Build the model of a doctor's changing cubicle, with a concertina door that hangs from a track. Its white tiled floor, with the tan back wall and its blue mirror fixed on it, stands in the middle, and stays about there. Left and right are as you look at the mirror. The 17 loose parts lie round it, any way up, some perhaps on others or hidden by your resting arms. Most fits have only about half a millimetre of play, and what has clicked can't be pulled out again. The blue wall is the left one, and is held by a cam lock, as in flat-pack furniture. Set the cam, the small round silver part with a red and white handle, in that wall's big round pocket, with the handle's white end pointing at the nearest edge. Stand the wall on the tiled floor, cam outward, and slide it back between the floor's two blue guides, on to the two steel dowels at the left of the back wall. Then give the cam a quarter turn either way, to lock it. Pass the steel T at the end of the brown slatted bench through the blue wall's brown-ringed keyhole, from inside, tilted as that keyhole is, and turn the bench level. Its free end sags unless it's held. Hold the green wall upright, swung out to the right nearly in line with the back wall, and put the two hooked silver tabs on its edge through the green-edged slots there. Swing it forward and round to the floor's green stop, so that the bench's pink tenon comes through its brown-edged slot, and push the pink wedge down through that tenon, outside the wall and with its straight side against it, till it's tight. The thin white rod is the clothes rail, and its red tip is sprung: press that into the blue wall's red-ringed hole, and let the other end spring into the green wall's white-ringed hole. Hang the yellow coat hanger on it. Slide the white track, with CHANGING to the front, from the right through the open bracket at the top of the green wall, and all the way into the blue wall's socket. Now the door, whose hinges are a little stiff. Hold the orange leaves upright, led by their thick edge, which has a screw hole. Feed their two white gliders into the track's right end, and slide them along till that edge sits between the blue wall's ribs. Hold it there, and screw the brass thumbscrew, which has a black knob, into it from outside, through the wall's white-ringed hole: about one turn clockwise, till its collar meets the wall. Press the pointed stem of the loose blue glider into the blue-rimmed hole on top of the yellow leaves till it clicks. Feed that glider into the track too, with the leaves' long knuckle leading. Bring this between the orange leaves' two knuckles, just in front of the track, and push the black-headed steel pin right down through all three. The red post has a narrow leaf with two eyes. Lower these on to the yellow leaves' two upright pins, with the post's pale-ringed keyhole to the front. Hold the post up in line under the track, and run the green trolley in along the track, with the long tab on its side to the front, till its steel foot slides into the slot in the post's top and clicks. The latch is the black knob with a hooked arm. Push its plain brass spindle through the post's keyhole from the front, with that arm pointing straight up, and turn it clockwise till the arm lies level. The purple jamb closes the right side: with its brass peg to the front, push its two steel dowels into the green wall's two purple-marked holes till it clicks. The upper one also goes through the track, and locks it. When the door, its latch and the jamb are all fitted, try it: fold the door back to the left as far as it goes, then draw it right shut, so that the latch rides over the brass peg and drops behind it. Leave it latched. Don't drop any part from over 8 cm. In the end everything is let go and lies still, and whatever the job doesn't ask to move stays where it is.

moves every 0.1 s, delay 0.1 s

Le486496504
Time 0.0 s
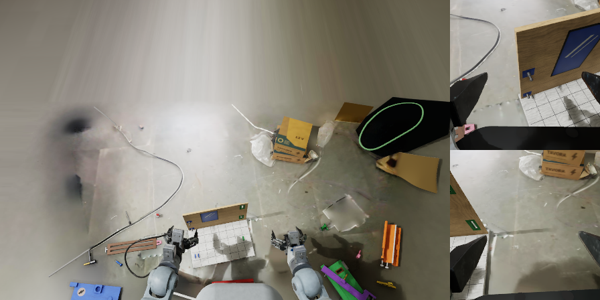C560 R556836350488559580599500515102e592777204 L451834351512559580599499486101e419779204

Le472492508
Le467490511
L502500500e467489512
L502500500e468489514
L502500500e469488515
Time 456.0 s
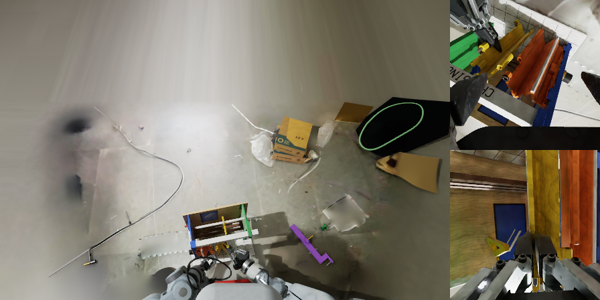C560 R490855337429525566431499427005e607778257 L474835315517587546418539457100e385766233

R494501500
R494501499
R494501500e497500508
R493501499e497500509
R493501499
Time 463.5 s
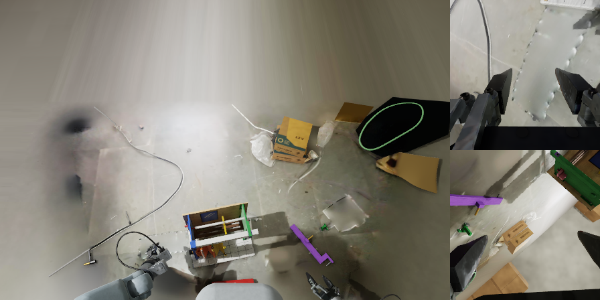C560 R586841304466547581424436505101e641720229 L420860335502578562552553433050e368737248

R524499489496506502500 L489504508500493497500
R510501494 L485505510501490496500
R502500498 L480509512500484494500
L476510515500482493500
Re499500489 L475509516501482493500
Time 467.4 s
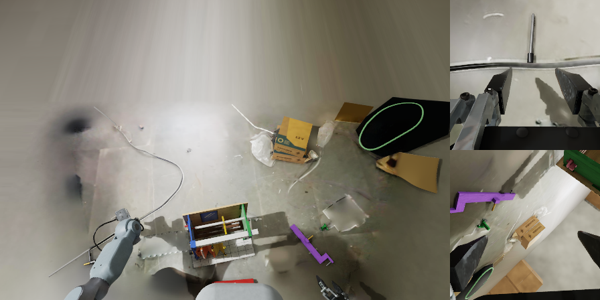C560 R592840301469549581425434511101e631721202 L375878367472589535585507552050e387766262

hold
L495510502500503500471
L491517504500506500471
L490517500499504501479
L491514500500502501494
L495513503
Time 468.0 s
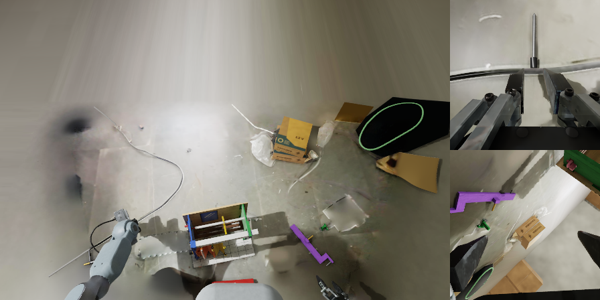C560 R592840301469549581425434511101e631721202 L373884369474589538588506547021e388767264

L494512502500501501500
L495508502
L496507502
L497507502
L498507502
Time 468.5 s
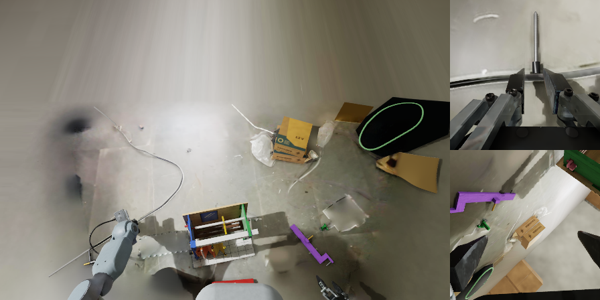C560 R592840301469549581425434511101e631721202 L371888370474589538588507546021e391768267

L498505502
L498503501e500497506
L498503501e499497505
L498503501
L497502500500501500479
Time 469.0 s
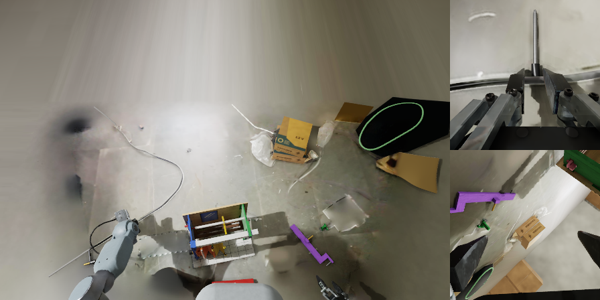C560 R592840301469549581425434511101e631721202 L370890371473589538588507546021e392768270

L500501499500501500479
L499501499499500500488
L499501499499500500492
L499500499500500501492
L500501498500500500492
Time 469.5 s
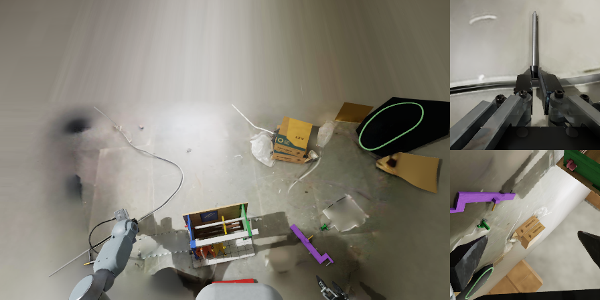C560 R592840301469549581425434511101e631721202 L370890371474589538589507546009e392768270

hold
hold
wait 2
Le508511492
Le517521486
L502501500e523525485
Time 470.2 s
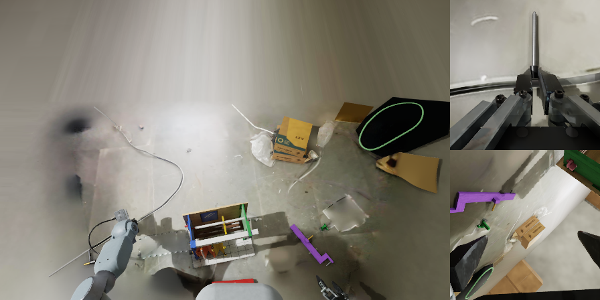C560 R592840301469549581425434511101e631721202 L370890371473589538589508544009e395772268

Le526524488
Le527522490
Le529521493
Le531519496
Le529516499
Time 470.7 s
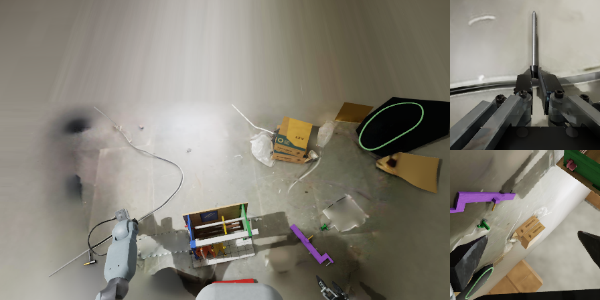C560 R592840301469549581425434511101e631721202 L370890371474589538589508544009e407782263

hold
hold
hold
hold
hold
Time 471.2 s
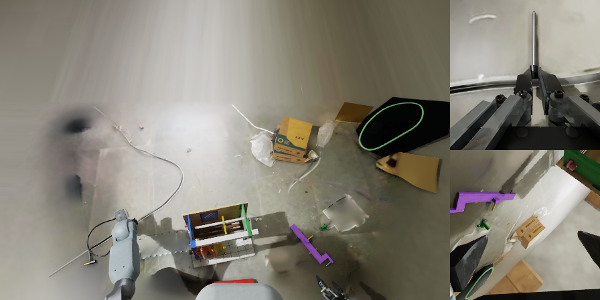C560 R592840301469549581425434511101e632721202 L370890371474589538589506546009e413785263

R485499503498498502500 L500491500
R471497507496496504500 L500482500
R460494511495495506500 L499475502
R474495507497497504500 L498482503
R474495506498497504500 L503486502502503504492e487496488
R468497507496497505500 L507487499502506506492e484495482
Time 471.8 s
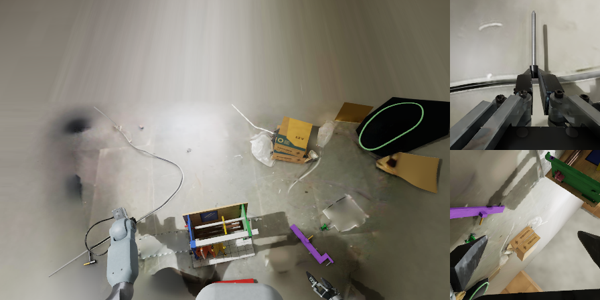C560 R580840304462553576429431512101e634722206 L371883370473589538589507546009e411785258

R461494511496496506500 L510485498501509508492
R475494507498497504500 L508490500501505504492
R475494506497497504500e504503512 L509491500502506505492
R468496506495497505500 L509488498503508508492e484492483
R460492510496496506500 L514488496503510510492e481490481
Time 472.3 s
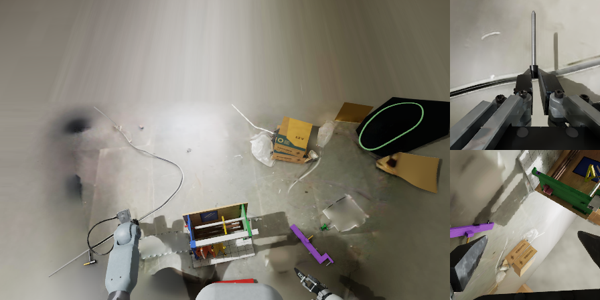C560 R566839308454555570433427514101e635726210 L374878369469584544592516536009e406784251

R460492510496496506500 L516488496502511510492
R461492510496496506500 L518489497502511509492
R462491509495496505500e500515511 L516487497503510509492
R462491509495496505500e499516511 L515487496503510509492e484489488
R460490509496495506500 L516488496502510509492e482487490
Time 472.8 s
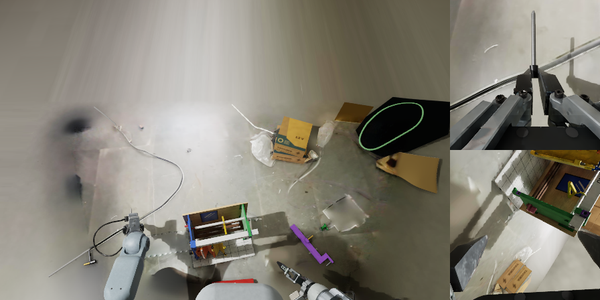C560 R547836312445557561439423516101e634733214 L381872366463576554593530520009e400780243

R461490509496495506500 L516488496502510509492
R476493506498497503500 L513493498502506505492
R476492506498498503500 L511493497502506505492
R468493505495497504500 L511488497503508508492e488489495
R461489508495496506500 L516487495503510509492e486487494
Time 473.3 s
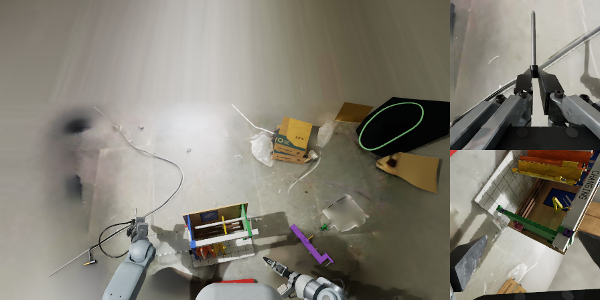C560 R533834315438557553443420519101e631743217 L385867365461568562590543510008e395776239

R476491507498497504500 L513493497501507505492
R476493506498497504500 L513493497501506505492
R469494505496496504500 L512488497502508507492
R462491508495496505500e488527517 L516488495503510508492
R477493506498497503500e494515513 L511493496502506505492
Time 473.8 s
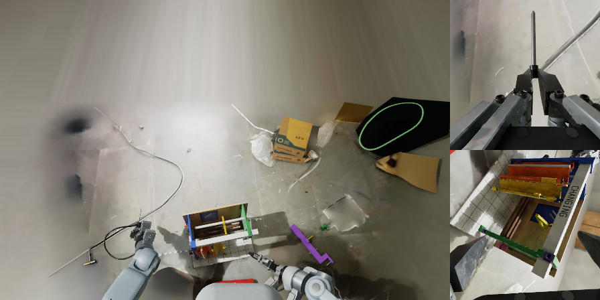C560 R518831318430555545448417522101e626754220 L391862362462561570584554499009e390772236

R477493506498497503500 L511494496501506505492
R470495505496496504500 L512488497503508508492
R462491508496495505500 L516487495503509509492
R478495506497497503500 L512494495501506504492e492492501
R478494506497497503500 L512493496501506504492e491491502
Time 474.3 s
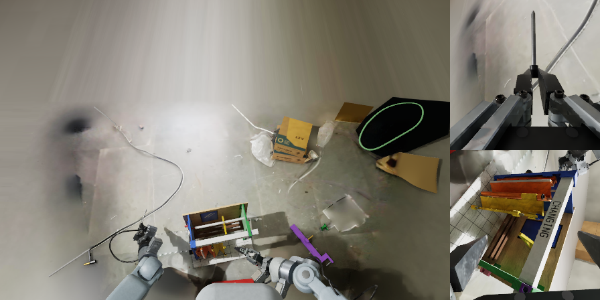C560 R505827322424553538452415523101e620765227 L396858360464555576577563491009e387768235

R471495505496496503500 L512487497503508508492
R462491508496496505500 L518486496503510509492
R477494505497498503500e491511519 L512494496501506504492
R493498502e501501512 L513490495502507506492
L518483493504512511492
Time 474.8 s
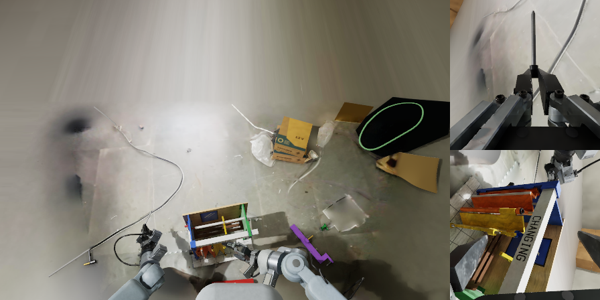C560 R494825324421552532455415526101e614773234 L401852358468546582567573485009e384764234

L524482489504514513492
L525483489503514513492
L525482490503514513492
L523481490504514513492
L514489492502508507492
